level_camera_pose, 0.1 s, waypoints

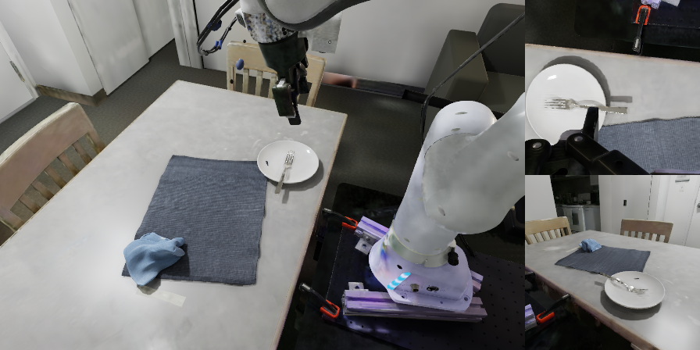R 75 371 541, 30 95 8, -25 16 -95, 88. Camera 741, 0 72 69, 100 0 0
R519593385530595508475516405088

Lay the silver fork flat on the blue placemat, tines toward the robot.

R519597388529595509485514402088
